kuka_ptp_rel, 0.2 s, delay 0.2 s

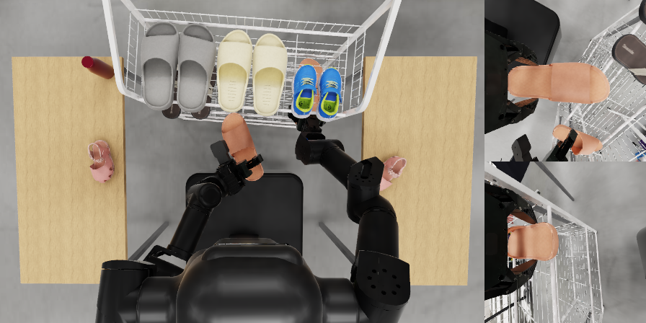R joints -32 -20 98 -40 76 6 24, 435 -236 -255, 49 -8 -87, 16 99 0, 86. L joints 20 1 -22 -89 62 35 42, 224 -8 -192, 21 -27 -94, 41 -85 33, 82. Camera 301 7 1109, -6 1 -100, 1 -100 -1

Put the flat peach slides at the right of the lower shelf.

R: PTP_REL {A1 0.21, A2 0.04, A3 -0.05, A4 0.10, A5 -0.01, A6 0.42, A7 -0.21}
R: GRIP(94.8)
L: PTP_REL {A1 -1.57, A2 -0.04, A3 -1.88, A4 1.35, A5 1.32, A6 -1.63, A7 0.80}
L: GRIP(70.3)
